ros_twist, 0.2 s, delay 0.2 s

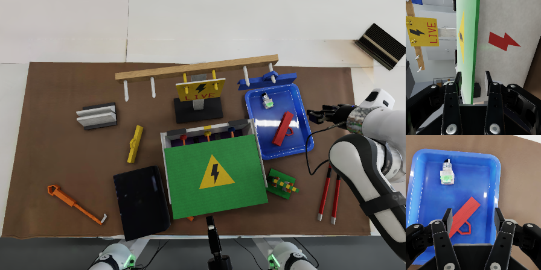R 645 -420 208, 42 12 -90, 28 -96 0, 59. L 259 -21 197, 94 21 -27, -25 -10 -96, 40. Camera 454 18 866, 15 -2 -99, 0 -100 2

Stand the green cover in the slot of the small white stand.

right_twist: {linear: {x: 0.000, y: 0.000, z: 0.000}, angular: {x: 0.00, y: 0.00, z: 0.00}}
right_gripper: {position: 0.060}
left_twist: {linear: {x: 0.005, y: -0.005, z: -0.029}, angular: {x: 0.07, y: -0.04, z: 0.01}}
left_gripper: {position: 0.040}
